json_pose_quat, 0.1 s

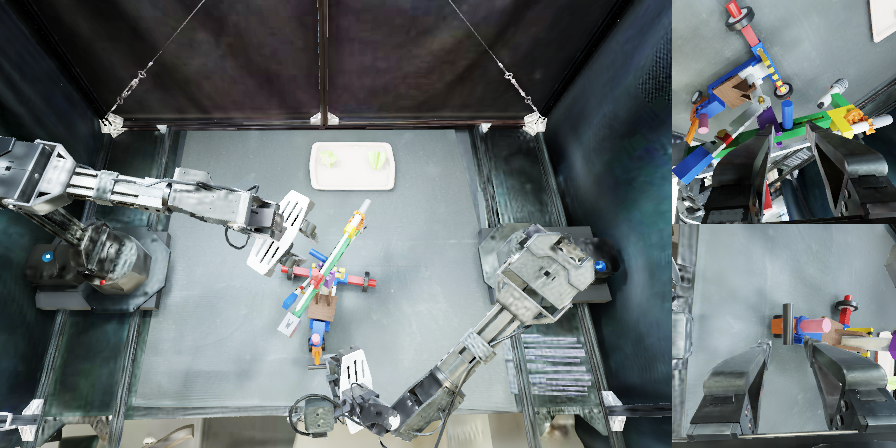R -231 -6 103, 46 53 -71, 81 8 58, 28. L -29 31 220, 10 -38 -92, 80 -52 30, 30. Camera -319 -5 974, 41 -2 -91, -2 -100 2
{"right": {"position": [-0.231, -0.006, 0.103], "rotation": [0.022, 0.563, 0.734, 0.380], "gripper": 0.028}, "left": {"position": [-0.029, 0.031, 0.220], "rotation": [0.196, 0.869, 0.451, -0.045], "gripper": 0.030}}

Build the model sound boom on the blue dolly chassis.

{"right": {"position": [-0.231, -0.003, 0.106], "rotation": [0.018, 0.566, 0.730, 0.383], "gripper": 0.029}, "left": {"rotation": [0.197, 0.870, 0.451, -0.045]}}
